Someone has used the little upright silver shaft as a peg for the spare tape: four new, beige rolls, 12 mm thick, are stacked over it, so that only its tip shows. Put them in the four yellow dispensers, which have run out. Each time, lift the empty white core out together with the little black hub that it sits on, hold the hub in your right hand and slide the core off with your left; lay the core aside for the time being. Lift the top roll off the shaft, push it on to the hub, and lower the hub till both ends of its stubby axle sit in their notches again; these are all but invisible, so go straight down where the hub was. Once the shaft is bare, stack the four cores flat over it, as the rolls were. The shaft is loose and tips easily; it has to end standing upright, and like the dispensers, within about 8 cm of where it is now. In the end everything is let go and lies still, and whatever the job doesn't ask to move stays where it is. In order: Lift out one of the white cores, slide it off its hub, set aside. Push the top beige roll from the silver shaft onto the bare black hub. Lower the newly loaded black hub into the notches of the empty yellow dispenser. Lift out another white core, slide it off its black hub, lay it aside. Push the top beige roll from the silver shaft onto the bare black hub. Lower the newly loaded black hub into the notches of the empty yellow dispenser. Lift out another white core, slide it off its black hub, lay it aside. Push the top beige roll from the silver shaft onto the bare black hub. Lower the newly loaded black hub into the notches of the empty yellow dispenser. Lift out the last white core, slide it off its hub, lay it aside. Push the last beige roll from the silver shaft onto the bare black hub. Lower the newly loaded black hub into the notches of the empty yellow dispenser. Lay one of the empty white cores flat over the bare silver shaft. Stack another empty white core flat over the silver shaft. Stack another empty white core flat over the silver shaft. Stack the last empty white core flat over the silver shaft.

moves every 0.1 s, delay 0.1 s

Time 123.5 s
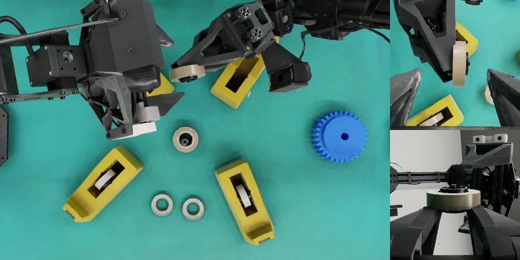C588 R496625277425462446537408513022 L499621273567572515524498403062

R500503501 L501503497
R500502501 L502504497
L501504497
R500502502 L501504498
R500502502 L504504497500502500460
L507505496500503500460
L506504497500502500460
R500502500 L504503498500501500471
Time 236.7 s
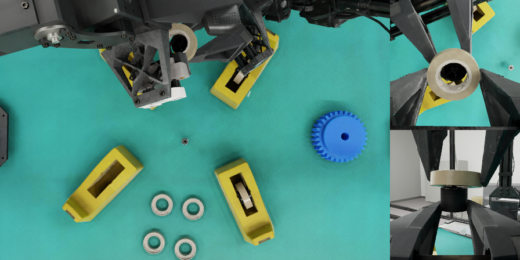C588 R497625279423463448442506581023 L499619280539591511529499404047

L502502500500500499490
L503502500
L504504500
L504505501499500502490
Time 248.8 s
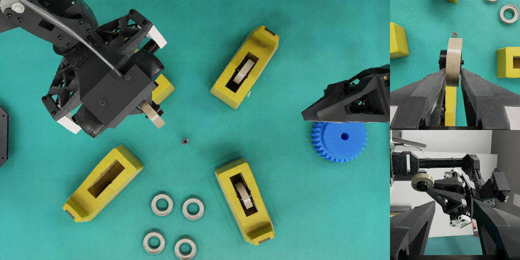C588 R546624258408479468522402502037 L484628257535584459425499434012

R541503475500508492500 L487507476504534504490
R533505480500507492500 L487507477505534504490
R518507489500505495500 L486506477505534503490
R507508495500502496500 L486507477505534503490
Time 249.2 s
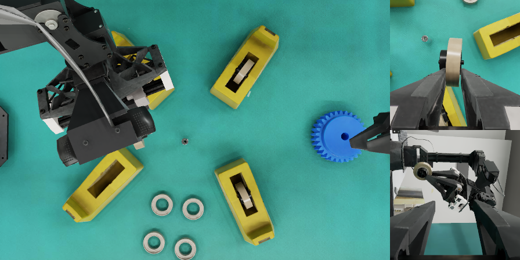C588 R559623250404485476516401499037 L478631251514588455405499470012

R501507500499500497500 L486507478506533502490
R499506502 L486507478506533501490
R499505503 L486508478506533501490
R499505502498501498500 L486508479506534501490
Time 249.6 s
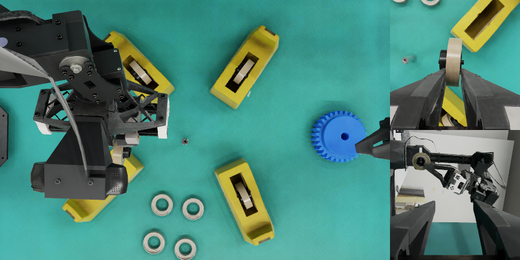C588 R559623249404485475516401498037 L472634245496592460401500510012

R499506503498501498500 L483509479506534501490
R499506502498501498500 L482510479506534500490
R499505502 L482511480506533499490
R498505503 L482513481505533498490
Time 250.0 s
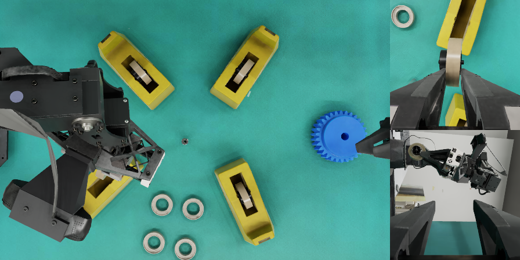C588 R559623250404485476516401498037 L467638240484595472413500550012

R498506502498500497500 L481523478503524499490
R498506502 L478533475502515500490
R498504502 L480540478501507501490
R498505502498501498500 L485541484501503501490
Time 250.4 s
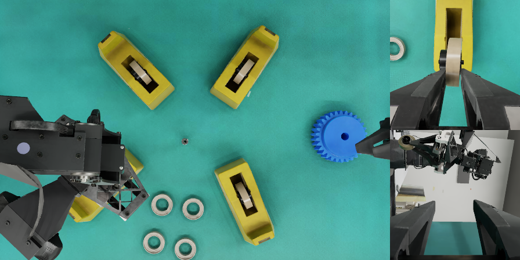C588 R559623249404485476515401498037 L462649233481596480427500568012

R498505503 L489533491
R499505502 L491528495
R499505502 L492518496499500503490
R499505502 L493511497500501503490
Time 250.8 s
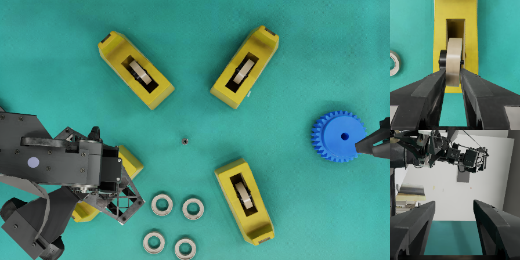C588 R559623249404485476516401498037 L461656233482596480427500568012

R498505503 L492507497500501504490
R499505502 L492506497500501504490
R498505503 L493504497499501503490
R498505502 L493504497499501503490
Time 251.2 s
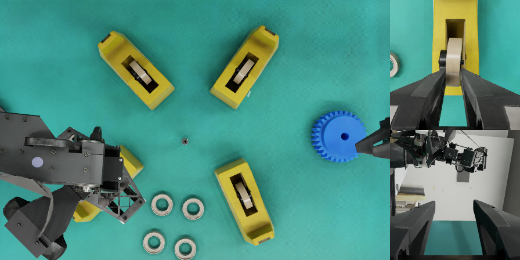C588 R559623249404485476516401498037 L461657233482596481427500568012

R498506502498500497500 L493504497
R499506502 L493504496500500503490
R499506502 L493504496500500503490
R498505503 L493504497500500503490
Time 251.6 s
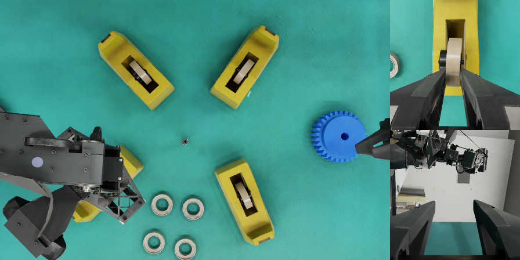C588 R560623249404486476515401498037 L461657232482596480427500568012

R498504503 L493504497
R498505503 L493504497500500503490
R498503503 L493504497500500503490
R498504503 L493504496
R498504502 L493504497
R498504503 L493504497500500503490
R498504503 L493503497
R498504503 L493504497500500503490
R498504502 L493504497500501503490
R498504502 L492504496499501503490
R498504502 L493504497
R498504503 L493504496
R498504503 L492504497500500503490
R498504503 L493504496
R498504502 L493504497500500503490
R498504502 L492506499500497503490
R498505502 L490508500501494503490
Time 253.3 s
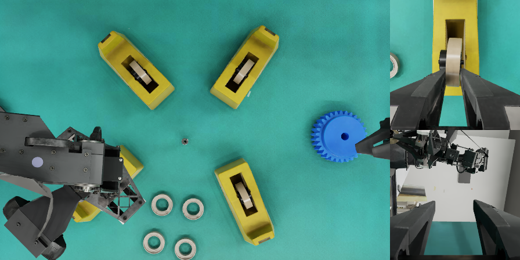C588 R560623249404486476515401498037 L461657232482596480427500568012

R498504503 L490510499501495503490
R498504502 L492509499501497503490
R498504503 L493510498500499503490
R498504502 L493511498500499503490
